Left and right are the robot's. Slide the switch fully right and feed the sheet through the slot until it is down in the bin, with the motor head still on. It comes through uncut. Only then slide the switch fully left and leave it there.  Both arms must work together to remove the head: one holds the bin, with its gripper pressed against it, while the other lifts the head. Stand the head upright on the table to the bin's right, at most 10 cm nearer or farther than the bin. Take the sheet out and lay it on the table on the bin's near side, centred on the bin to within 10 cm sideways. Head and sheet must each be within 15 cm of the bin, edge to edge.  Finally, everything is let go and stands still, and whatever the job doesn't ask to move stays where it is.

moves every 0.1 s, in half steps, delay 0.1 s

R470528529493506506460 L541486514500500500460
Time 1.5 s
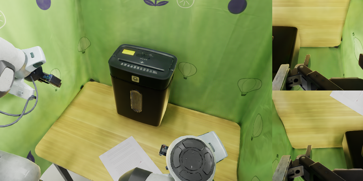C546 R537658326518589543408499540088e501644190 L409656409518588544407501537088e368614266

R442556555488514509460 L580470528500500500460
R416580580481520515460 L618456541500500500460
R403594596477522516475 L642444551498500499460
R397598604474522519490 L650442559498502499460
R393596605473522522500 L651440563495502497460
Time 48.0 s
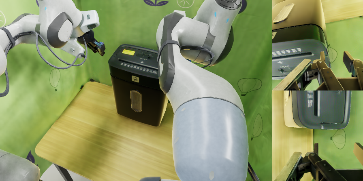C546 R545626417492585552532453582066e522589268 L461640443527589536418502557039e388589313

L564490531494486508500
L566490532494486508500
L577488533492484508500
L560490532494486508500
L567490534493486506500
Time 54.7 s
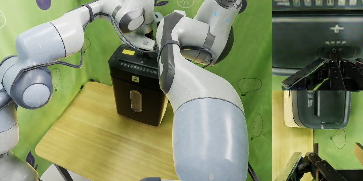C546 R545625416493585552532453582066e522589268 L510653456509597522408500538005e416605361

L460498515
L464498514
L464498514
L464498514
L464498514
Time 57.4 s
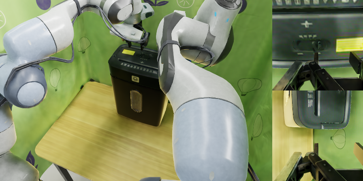C546 R545626416493585551532453582066e522589268 L496646462508598520408499539066e412602360

L423504531485500504500
L429502527486502504500
L438500523486502504500
L455500516488502501500
L473506507490502501500
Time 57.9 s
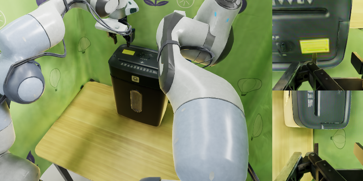C546 R546626416493585551532453582066e522589268 L479646468505599515408499538065e408602362

L485512504492502500500
L498520499492502500500
L505528495492502502500
L509534494494502502500
L511536493494502502500
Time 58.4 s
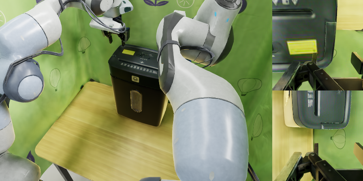C546 R546626416493585551532453582066e522589268 L476648470504599513408499538065e407602363

L514534496
L512530499
L512530499
L512528499
L512522499
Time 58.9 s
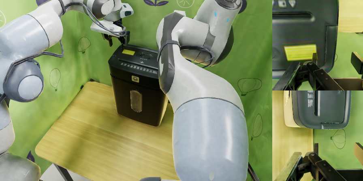C546 R546626416493585551532453582066e522589268 L475652470504599512408499539065e407602363

L514514496
L514510496
L514508496
L514508496
L514506496
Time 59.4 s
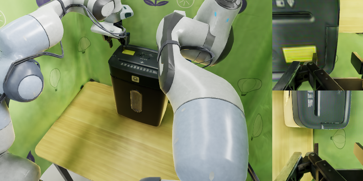C546 R545626416493585551532453582066e522589268 L476654470504599511408499539065e407602363

L512506497
L510504497
L508502500
L506502500
L505502503
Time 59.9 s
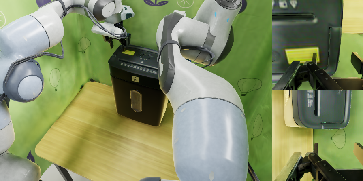C546 R545626416493585551532453582066e522589268 L477654469504599511408500539065e407602363

L503502503
L503502503
L503502503
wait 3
L499496502
L499496502
L499496502
L499496502
L499496502
hold
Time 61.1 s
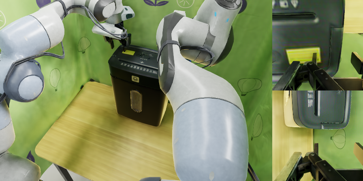C546 R546626416493585551532453582066e522589268 L477654469504599511408500539065e407603363

hold
hold
hold
hold
L500502500500500500460
L500502500500500500460
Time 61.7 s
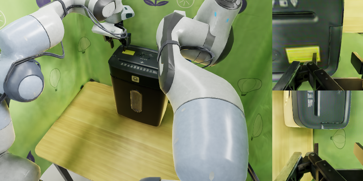C546 R546626416493585552532453582066e522589268 L477654469504599511408500539065e407603363

L500502500500500500460
L500500500500500500460
L499502498500500500466
L499504498500500500474
L503504497500500500480
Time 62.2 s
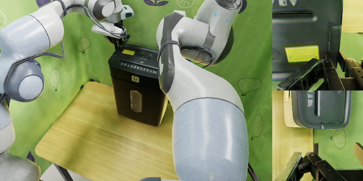C546 R546626416493585552532453582066e522589268 L477654470505599511408500539020e407602362

L503504497500500500480
L503504497500500500480
L503504497
L503504497
L503504497
L503504497
L503498497
L503494497
L503488495
L501484496
L500478494511500495490
L500472492524500489490
R479498522 L499468490535500484490
R458496544 L498466486542500480490
R458496546 L494468479533498485490
R449496565 L493470473533498483490
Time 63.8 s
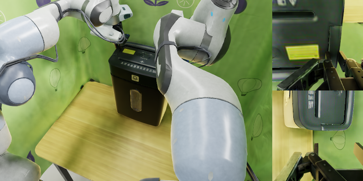C546 R541625418494585552533453582066e522589269 L477652471511596527408499540020e404597354

R447494580497498503500 L492468471535498483490
R460496577 L493472473527498485490
R455496587497496505500 L492472471531498484490
R451496590495496505500 L492472469532498481490
R460496577497496505500 L492476469525498485490
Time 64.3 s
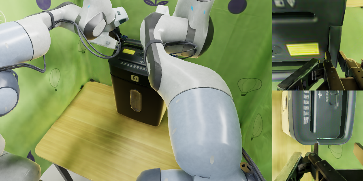C546 R532625427495586551532453582066e525590275 L477649470518588545408498540020e399592342

R453494581496496507500 L491476467529498484490
R450494584496498507500 L491476465531498484490
R461494570495498505500 L491480467526496487490
R455494574496498507500 L491480465527496486490
R459494571496498507500 L491482465526496489490
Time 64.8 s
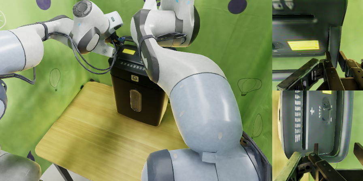C546 R523624437495586551532453582066e529592286 L476646469526576559409500541020e397590333

R461494570496498507500 L491484465526496489490
R474496557496498507500 L491486467518496491490
R478496551496498507500 L491488467515496494490
R486498547495498505500 L492490469513496494490
R485496543495498505500 L492490469513496494490
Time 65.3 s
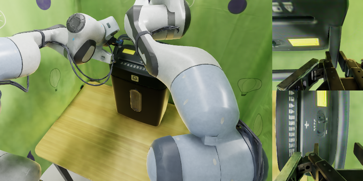C546 R517624444494586550533454583066e531595295 L476645468531567568409500541020e395589328

R484498541495498505500 L492492469511496495490
R487498539497498505500 L492492469509496495490
R491500537497500505500 L492492469510496497490
R493500535497500505500 L492494469510496497490
R492500533497500505500 L492494469510496497490
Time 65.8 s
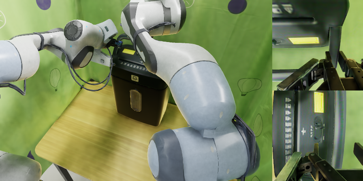C546 R513623448494586550532454583066e532598300 L476644468533561572409500541020e395589326

R496500530497500505500 L492494471506496498490
R502502524497500505500 L492494471517496493490
R506502521495500505500 L493496473526496489490
R509504518495500505500 L493496473524496489490
R509502518 L495498474515496494490
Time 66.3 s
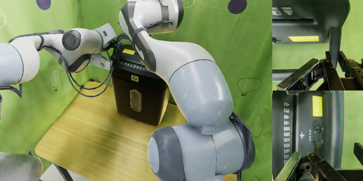C546 R512623449493587550532455583066e532600303 L475643467535551578409500540020e397589325

R509504518 L496500478506496498490
R507500517 L497502480e504500476
R504496514 L497502480
R500490508 L497502480
R501488502 L497502480
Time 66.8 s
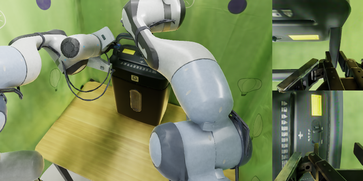C546 R513624452492587548533457584066e533601306 L475643466535549580408500540020e399589323

R499490496 L497502482
R500494494 L497502482
R500500494 L497502482
R503502495 L497502482
R503502495 L497502482
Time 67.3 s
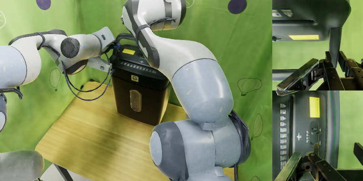C546 R512623452491587548533457584066e533602307 L475643466535549580408500540020e399589323

R503502495 L497502482
R503502495 L497502482
R503502495 L497502482
R503502495 L497502482
R503502495 L497502482
R503502495 L497502482
R503500495 L497502482
R503498495 L497502482
R501498496 L497502482
L497502482
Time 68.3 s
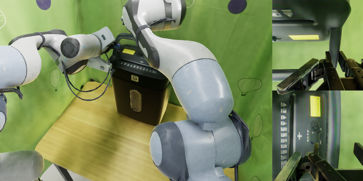C546 R513623452492587548533457584066e533602306 L475643466535549580408500540020e399589323

L497502482
L497502482
L497502482
R501500504 L497502482
R501500504 L497502482
R499514513 L497502482
R497528521499500502500 L497502482
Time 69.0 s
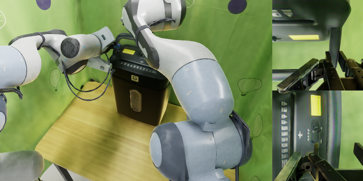C546 R513623451492587548533457584066e533602306 L475643466535549580408500540020e399589323

R495540528497500503500 L497502482
R497548536495500503500 L497502482
R495552545495500503500 L497502482
R495554551495500503500 L497502482
R491548552495498503500 L497502482
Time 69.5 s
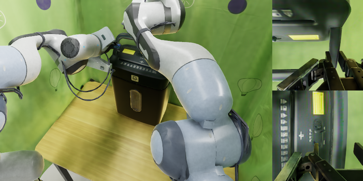C546 R513631453492589545534460585066e534603308 L475643466535549580408501540020e399589323

R489540553 L497502482
R490532546497498505500 L497502482
R491520537 L497502482
R492516533 L497502482
R493514529 L497502482
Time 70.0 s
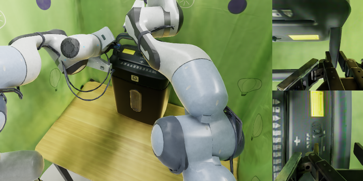C546 R513637458490589544535462586066e534607314 L475643466535549580408501540020e399589323

R493516527496500501500 L497502482
R493518527 L497502482
R493520529 L497502482
R493520529 L497502482
R494516524 L497502482
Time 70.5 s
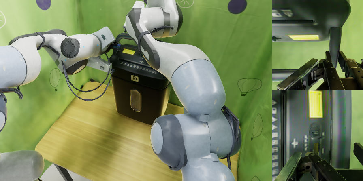C546 R513639460489590543535463586066e534609316 L475643466535549580408501540020e399589323

R493512520 L497502482
R494508518 L497502482
R494504516 L497502482
R494504516498500501460 L497502482
R494506516498500501460 L497502482
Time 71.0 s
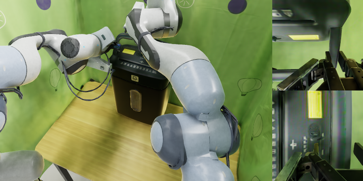C546 R512640461489590542535464586065e534611317 L475643466535549580408501540020e399589323

R494502518498500501460 L497502482
R498494517501500502460 L497502482
R501488510501500502468 L497502482
R500490506502500501472 L497502482
R500488506504500501472 L497502482
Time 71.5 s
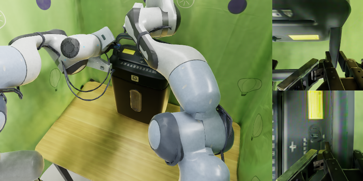C546 R512642462490591540535466587029e533613320 L475643466535549580408501540020e399589323

R500488506504500501472 L497502482
R500488506 L497502482
R500488506 L497502482
R500488508 L497502482
R500488508 L497502482
R500488508 L497502482
R500488508 L497502482
R500488508506500500490 L497502482
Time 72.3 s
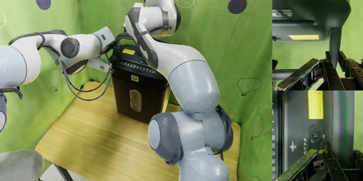C546 R512642462489591539535466588029e533614321 L475643466535549580408501540020e399589323

R500488508506500500490 L497502482
R500488508506500500490 L497502482
R500488508506500500490 L497502482
R500488508506500500490 L497502482
R500488508506500500490 L497502482
R500492506506500500490 L497502482501498502532
R499496504506500500490 L497502482501498502532
R499500502506500500490 L490492463501498502532
R498502501 L480478449501498502524
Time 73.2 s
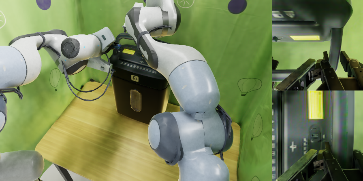C546 R512642462489591539535466587029e533614321 L476644465536549579409502541041e398589322

L460464444501496504512
L444456445499492504500
L421462461484488502500
L405474476469486500500
R498498499508500500490 L396486488456488499500
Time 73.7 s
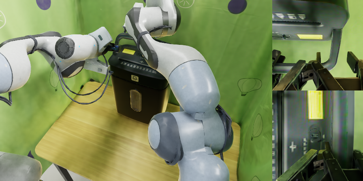C546 R512642462489591539535466587029e533613320 L470640458534554577407506537052e390589316

R497496495512498499490 L396496497451490496500
R496492493514498498490 L413502500450492492500
R493486487515498496490 L431504504453494488500
R492484484517498495490 L456518506456496483460
R491482482517498495490 L473530509459498478460
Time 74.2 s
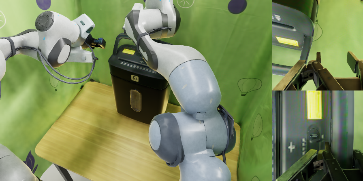C546 R512642462491590543534462586029e533611318 L453643458533574559406523524052e379589317

R490480480519498495490 L497550511461500471460
R490480478521498494490 L513564517462502467464
R490478478523498494490 L525576522464502464479
R489478476523498494490 L530582527466502464488
R489478474525498493490 L531580529467502463500
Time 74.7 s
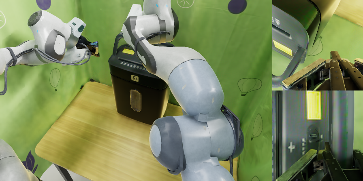C546 R511640461493586550533454583029e533605311 L454657457549577540414549512000e378589324

R489478474525498493490 L531576531467502463500
R488478472525498493490 L531572531469502463500
R488478472527498491490 L530570534471500462500
R488480472527498491490 L530570535479504466500
R488480472525498491490 L528574536484508471500
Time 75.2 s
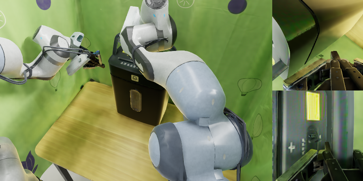C546 R511638460496580560530444577029e532600304 L458675458568570524429571495000e386590335

R491484473521498494490 L524560535492508479500
R491486473519498495490 L522562536500512485500
R489486474519498495490 L522564536507516488500
R491486473519498495490 L519570534511520487500
R491488475517500495490 L511552534510516489500
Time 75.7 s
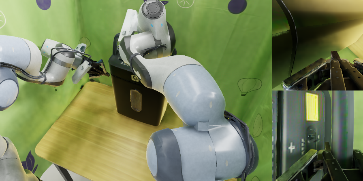C546 R510637458498575566527437572029e531598299 L463691459576563515436577496000e398593346

R491488475517500495490 L509558535512516491500
R491488475517500495490 L514560536514518490500
R491488473517498495490 L519570532515520488500
R491490475515498496490 L515560531514516490500
R491490475517498495490 L515558531512514491500
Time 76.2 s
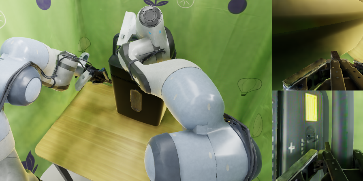C546 R509636457499570571525431568029e530596296 L465705459579560509439579504000e407598354

R491488473517498495490 L516548531512512491500
R491490473519498495490 L516540529512512491500
R491490475515498496490 L512524528512508491500
R492492477512498497490 L513518526510506491500
R492494479510500497490 L512510524510504491500
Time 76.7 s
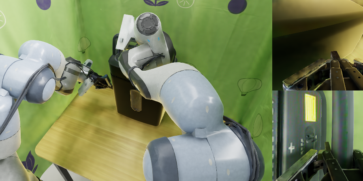C546 R509635456501566575523427564029e529595293 L468715460580559506440580509000e412603361

R495494481508500498490 L514508521508502492500
R493494481508498498490 L510502522508502492500
R493494481506498500490 L508502523508502492500
R493494481506498500490 L508502523511502493500
R493494481506498500490 L508504523511500493500
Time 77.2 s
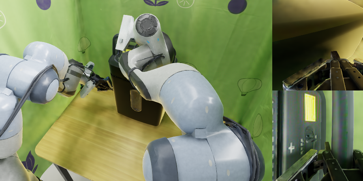C546 R509635456502566575523426564029e529595293 L470718459581559505441580509000e414605362

R493494481506498500490 L510506522509500494500
R493494481506498500490 L508506523509500494500
R493494481506498500490 L504504524509500494500
R493494481506498500490 L504500524509500494500
R493494481506498500490 L504498524509502494500
